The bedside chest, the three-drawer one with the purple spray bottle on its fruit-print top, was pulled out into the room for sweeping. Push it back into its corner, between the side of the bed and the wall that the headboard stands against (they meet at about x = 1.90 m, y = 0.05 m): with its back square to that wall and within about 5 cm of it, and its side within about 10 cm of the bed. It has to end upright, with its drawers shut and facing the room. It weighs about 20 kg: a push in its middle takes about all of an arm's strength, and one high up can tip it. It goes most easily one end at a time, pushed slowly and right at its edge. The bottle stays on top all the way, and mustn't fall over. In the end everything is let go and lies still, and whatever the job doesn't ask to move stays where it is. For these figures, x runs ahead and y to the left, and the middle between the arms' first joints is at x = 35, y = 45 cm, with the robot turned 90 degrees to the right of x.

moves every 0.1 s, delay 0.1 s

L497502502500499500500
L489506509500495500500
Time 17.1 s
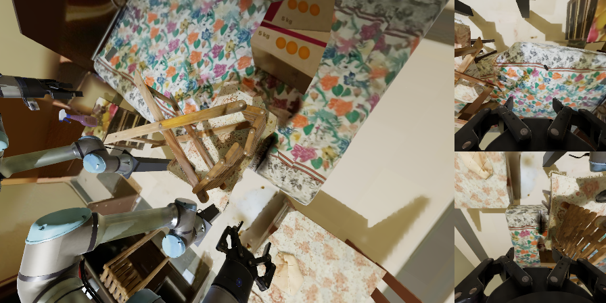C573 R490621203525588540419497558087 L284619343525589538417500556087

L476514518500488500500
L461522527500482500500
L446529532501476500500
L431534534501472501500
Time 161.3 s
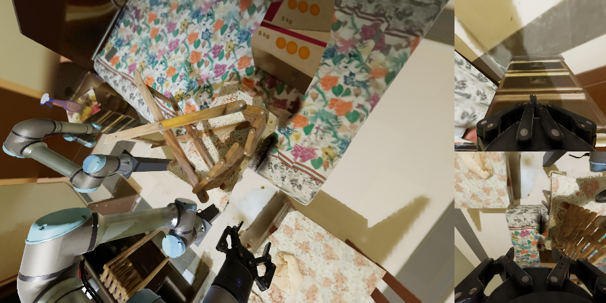C573 R490621203525588540419497558087 L089765358473578557410501456000

L516501507
L515501507500502501500
L515500508501502500500
L515500508
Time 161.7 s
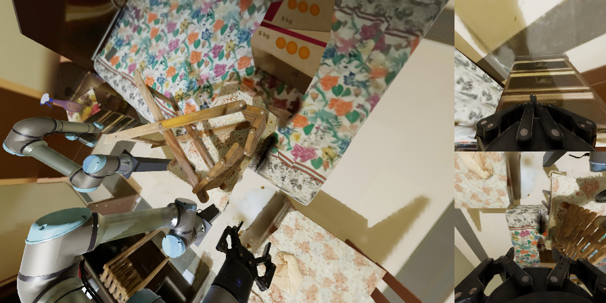C573 R490621203525588540419497558087 L094765361474577558409501459000

L515499508501502500500
L516500508
L515499507500502501500
L516500507501502500500
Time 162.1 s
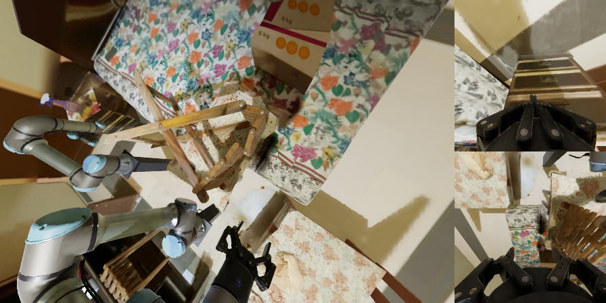C573 R490621203525588540419497558087 L099765364475577559408501461000

L514499507501503500500
L514499509
L514499509500502500500
L514497510
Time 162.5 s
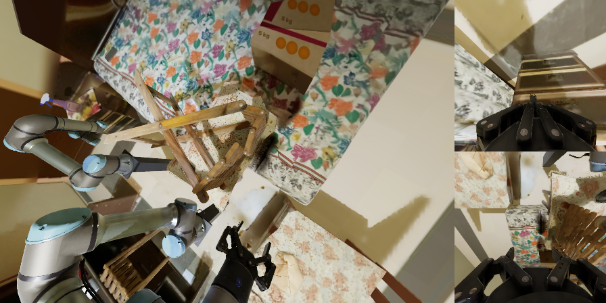C573 R490621203525588540419497558087 L104764367477576561407501463000

L514496509501502501500
L513497509
L512497508501502501500
L511498508
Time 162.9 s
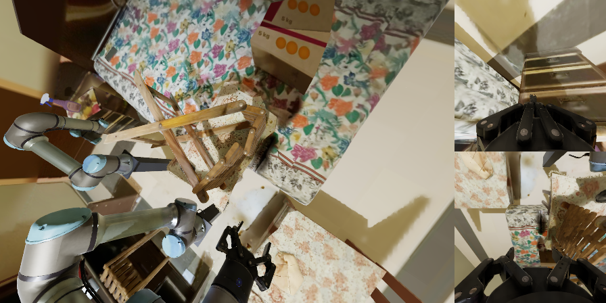C573 R490621203525588540419497558087 L109763370477575562406500465000

L509496508500502500500
L507496507
L506495506
L506496506
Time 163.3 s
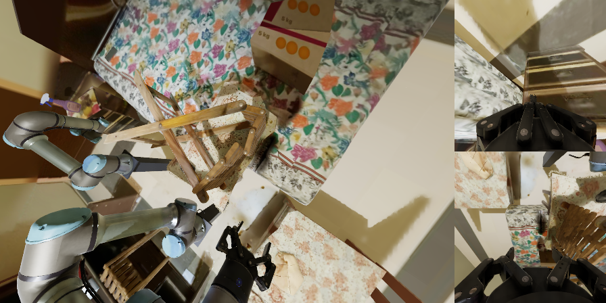C573 R490621203525588540419497558087 L112762373478575562406500467000

L505496506501501500500
L504497505
L504497505
L504498504
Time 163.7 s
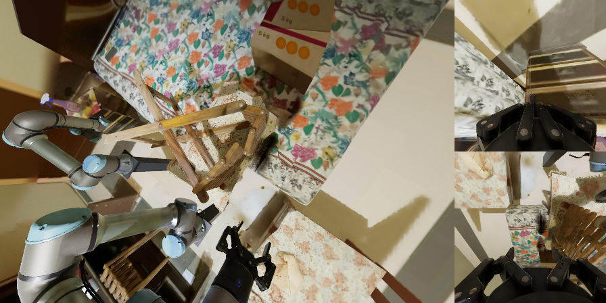C573 R490621203525588540419497558087 L113760375479575563405500468000

L504498504
L504499503
L503498503
L503498502500501500500
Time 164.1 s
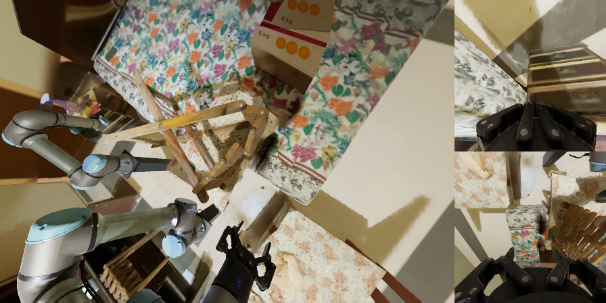C573 R490621203525588540419497558087 L114759376479575563405500468000

L502498502
L503499502
L503499502
L503499502
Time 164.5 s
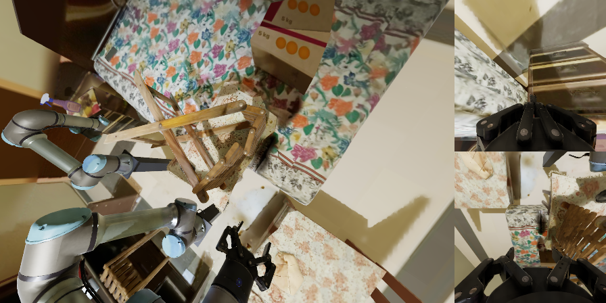C573 R490621203525588540419497558087 L115759377479574563405500469000

L502499502
L502499502
L502499502
L502499502
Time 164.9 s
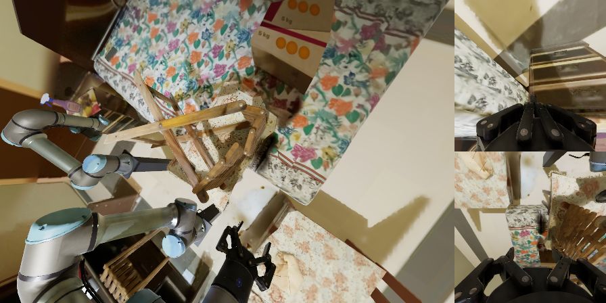C573 R490621203525588540419497558087 L115758378479574564405500469000

L502499502500501500500
L503499502
L503499502
L502499501
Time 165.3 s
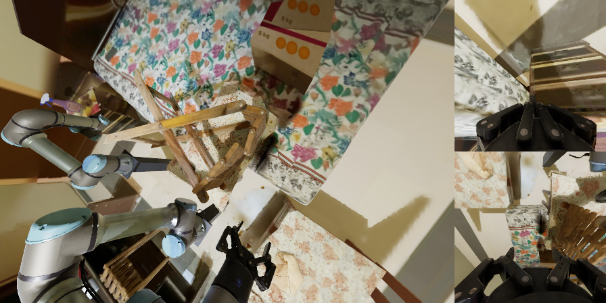C573 R490621203525588540419497558087 L116758378480574564405500469000

hold
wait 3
L500500506
L499500512
L499500517
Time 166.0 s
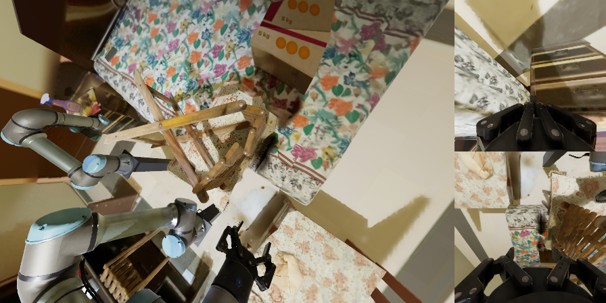C573 R490621203525588540419497558087 L116757379480574564405500470000

L499502514
L499504510
L497505507
L497505507
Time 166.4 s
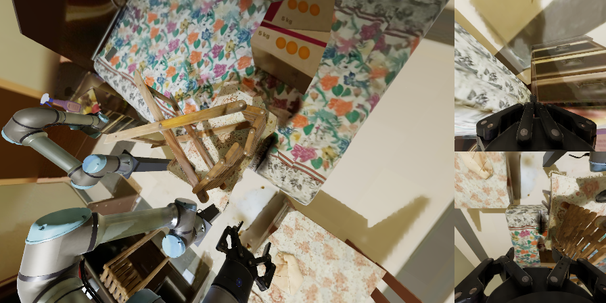C573 R490621203525588540419497558087 L115756385480574564405500470000

L497505507
L497503510
L497501512
L498501511
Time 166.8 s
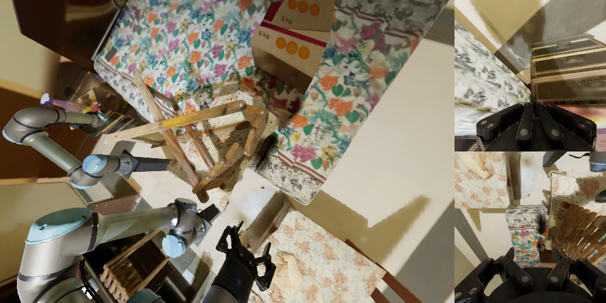C573 R490621203525588540419497558087 L114757388480574564405500469000

L500500500
L500500500
L502500491
L501500493
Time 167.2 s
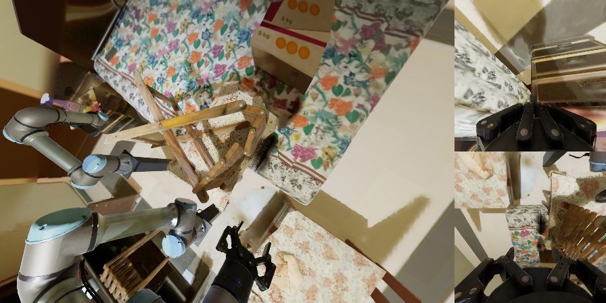C573 R490621203525588540419497558087 L114757388480575563405500469000

L500501496
hold
L498499505
L497497511500498500500
L496497512
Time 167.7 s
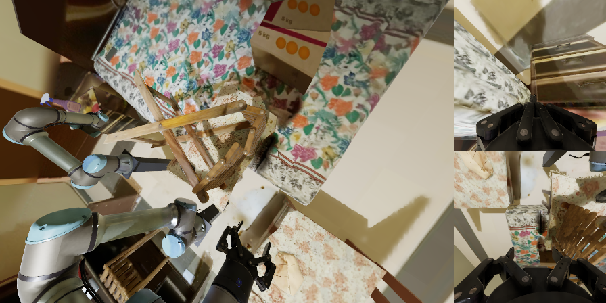C573 R490621203525588540419497558087 L114757387480574564405500469000

L497497512500497500500
L496495514500498500500
L500500500500500500500
L500500500
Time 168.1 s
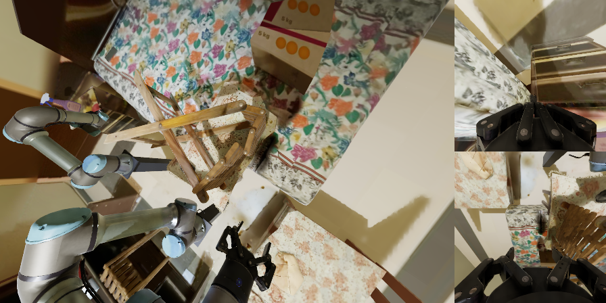C573 R490621203525588540419497558087 L114757389479575562406501467000

L504501490
L503501489
L501501495
L501501496
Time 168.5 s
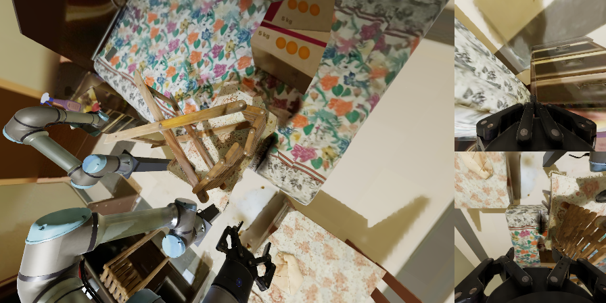C573 R490621203525588540419497558087 L115757387479575562405501467000

hold
L498498505
L496496511501500501500
L496495512
L497496512501498501500
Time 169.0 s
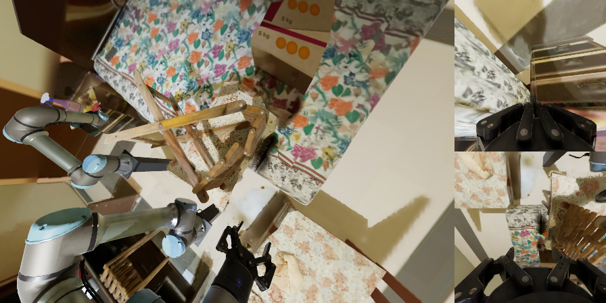C573 R490621203525588540419497558087 L114756389478575563405500467000

L497498511
L497497514500497500500
L500500500500500500500
L500500500
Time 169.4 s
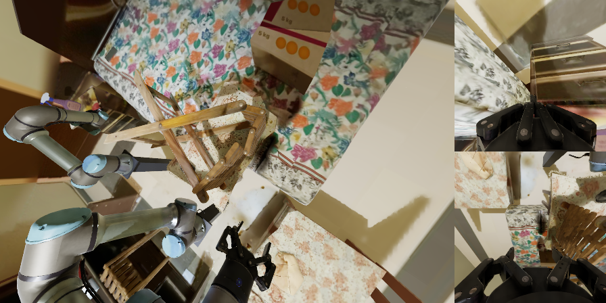C573 R490621203525588540419497558087 L114757390477575562406500465000

L499499498
hold
L501501497
hold
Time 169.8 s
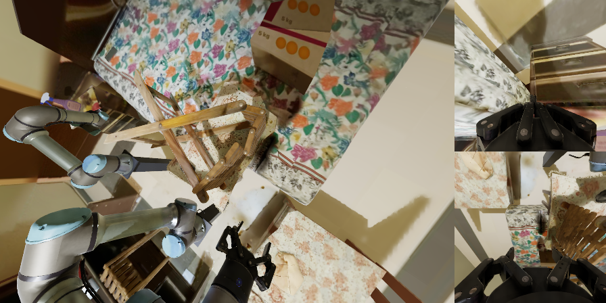C573 R490621203525588540419497558087 L114757390477575562406500466000

L500499505
L500499512
L500499515501500501500
L499498514501498501500
L500500500500500500500
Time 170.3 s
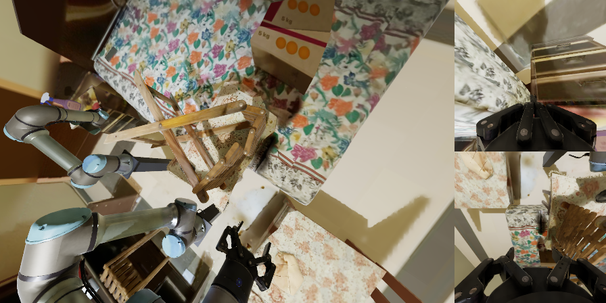C573 R490621203525588540419497558087 L114757392477575562406500465000

L500500500
L501501493
L499499496
L500500496
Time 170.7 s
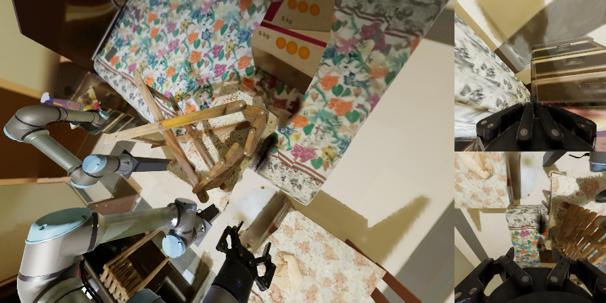C573 R490621203525588540419497558087 L115757391477575562406500465000

hold
L499499506
L498498512501499501500
L498497514
L499498513501498500500
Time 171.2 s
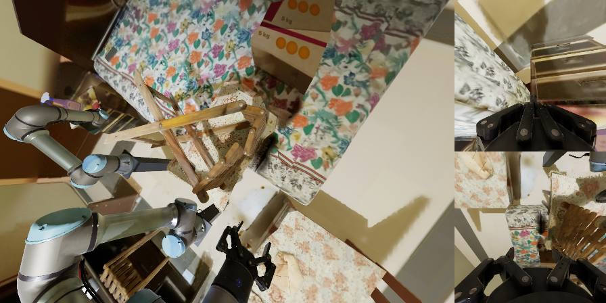C573 R490621203525588540419497558087 L114757393477575562406500465000

L500500500500500500500
L500500500
L502501490
L502501495
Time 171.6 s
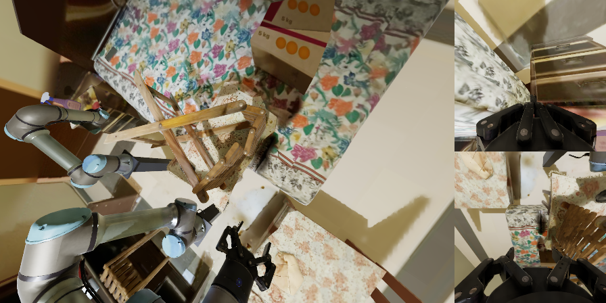C573 R490621203525588540419497558087 L115757393476575562407500464000

L501501496
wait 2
L499499506
L499498512501499500500
L499497514
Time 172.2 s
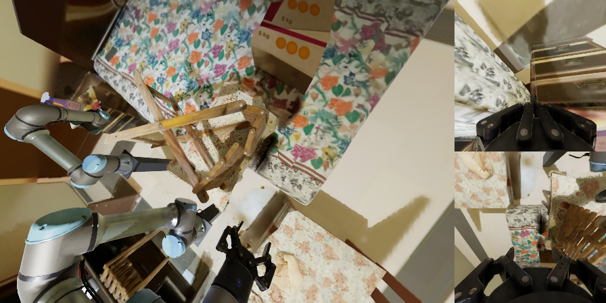C573 R490621203525588540419497558087 L115757392476575562407500464000

L499498513501498500500
L497497515501498500500
L500500500500500500500
L500500500
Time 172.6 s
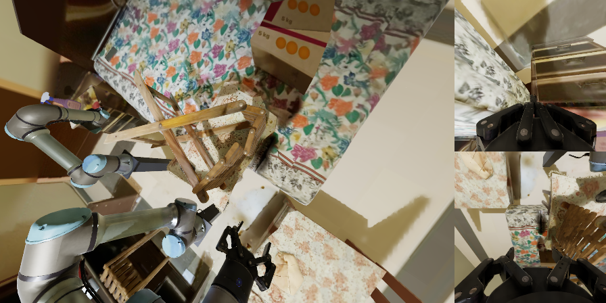C573 R490621203525588540419497558087 L115757395476575561407501462000

L505502486
L502501490
L501501497
hold
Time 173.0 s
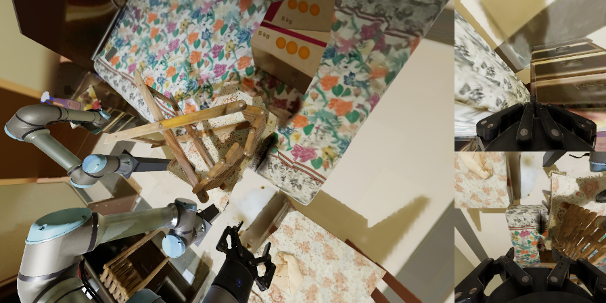C573 R490621203525588540419497558087 L116757392476575561407501463000

hold
L498499506
L496497511501500501500
L496497512
L497498511501498500500
L498501511
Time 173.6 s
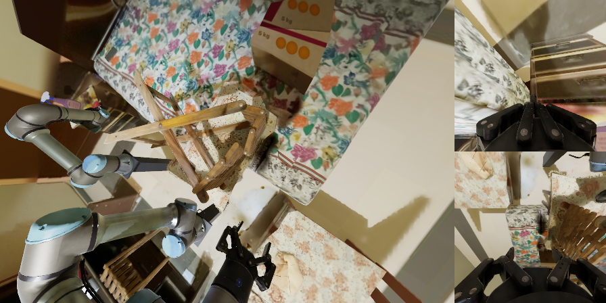C573 R490621203525588540419497558087 L114755396475574562407500463000

L500500500500500500500
L500500500
L504503487
L500501492
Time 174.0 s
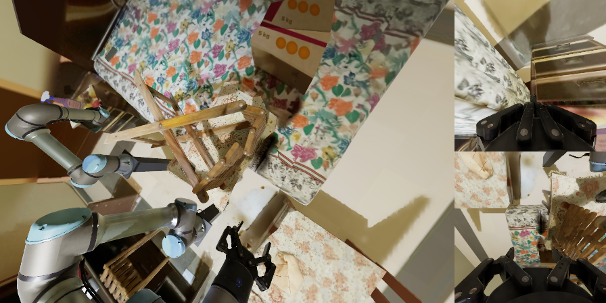C573 R490621203525588540419497558087 L115756396475574562407501462000

L500500497
hold
L499500506
L499500512
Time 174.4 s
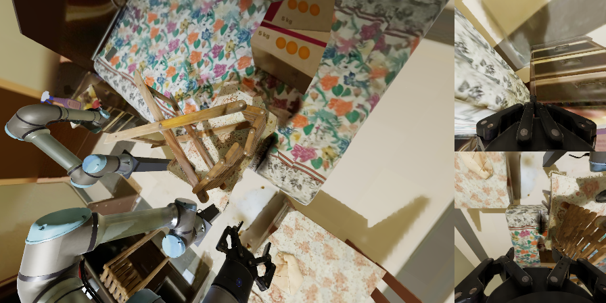C573 R490621203525588540419497558087 L115756394475574562407500462000

L499501514500499500500
L499502512499498500500
L498502511499497500500
L500500500500500500500
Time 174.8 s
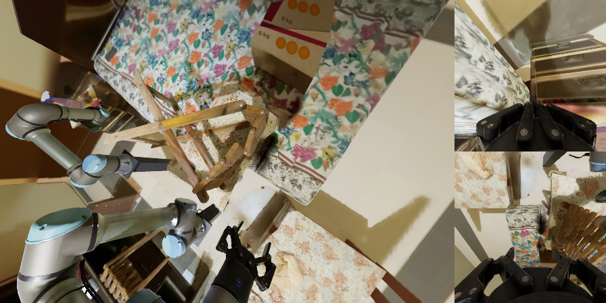C573 R490621203525588540419497558087 L114755398474574562408500461000

L500500500
L502502492
L501501493
L501502496
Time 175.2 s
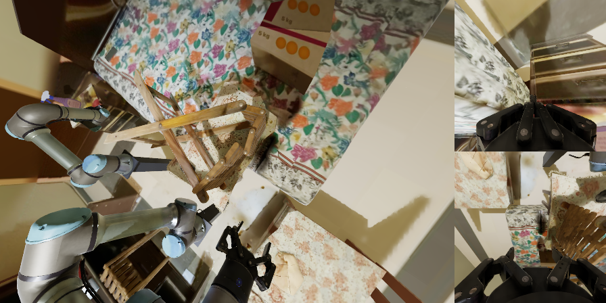C573 R490621203525588540419497558087 L115755397474574562408500462000

L501502499
L501503505500499500500
L501504511499498500500
L501506515499497500500
L500506514499497499500
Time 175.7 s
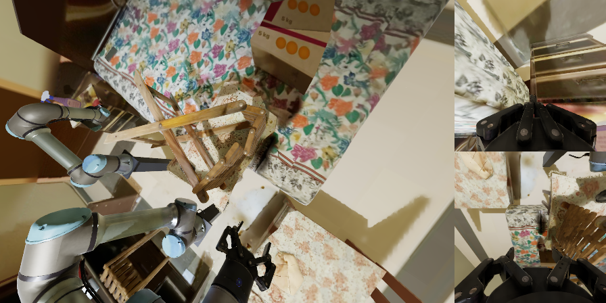C573 R490621203525588540419497558087 L115755399473574562408500460000

L498503512500496499500
L500500500500500500500
L500500500
L504503489
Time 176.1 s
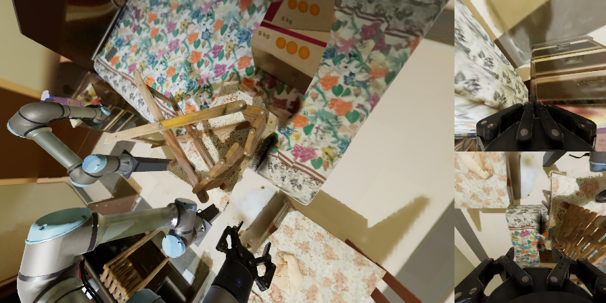C573 R490621203525588540419497558087 L115755401472575561409501458000

L502502492
L501501496
hold
hold
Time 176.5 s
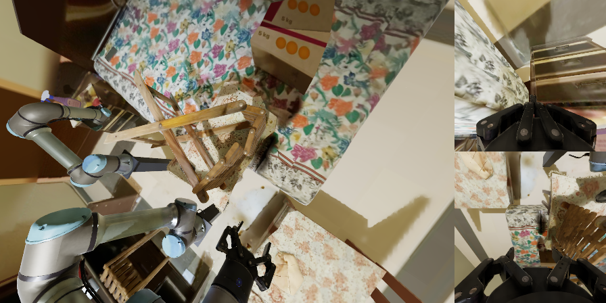C573 R490621203525588540419497558087 L116756399472575561409500459000

L499501506
L498501512
L498502514
L499504512500498500500
L498502511500497500500
L498501511499496500500
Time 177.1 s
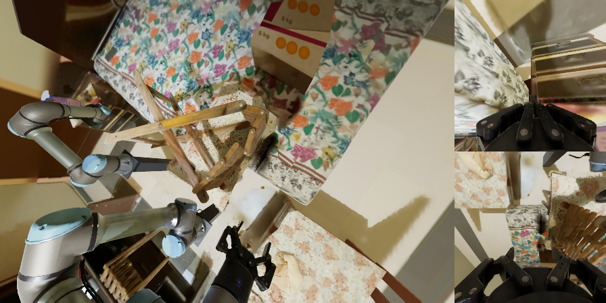C573 R490621203525588540419497558087 L115755403472574561409500458000

L500500500500500500500
L500500500
L502501494
L500501496
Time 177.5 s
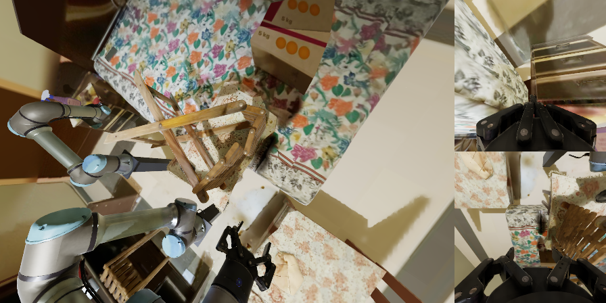C573 R490621203525588540419497558087 L115755403471574561410500457000

L502504496
L500502499
L500502499
L501504505499498500500
L501506511499497499500
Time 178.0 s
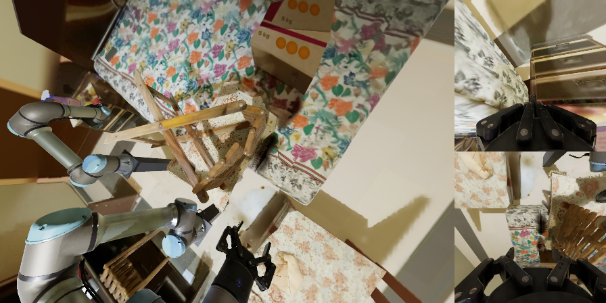C573 R490621203525588540419497558087 L115755402471574561410500457000

L502508516499496499500
L503508510
L500504510500498500500
L498499511500497500500
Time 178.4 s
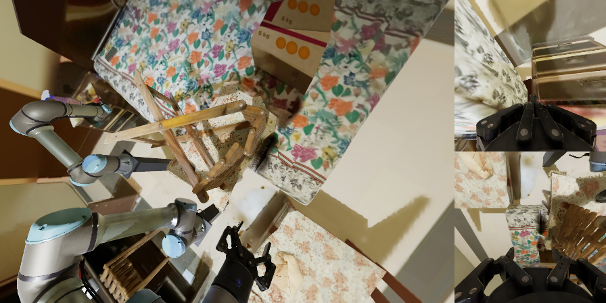C573 R490621203525588540419497558087 L115757406470575559411500454000

L496498514500497500500
L500500500500500500500
L500500500
L504501488
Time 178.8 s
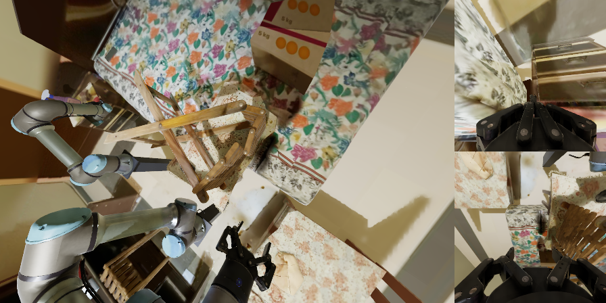C573 R490621203525588540419497558087 L115758408469576558412500452000

L502500494
L501500497
hold
L500497506
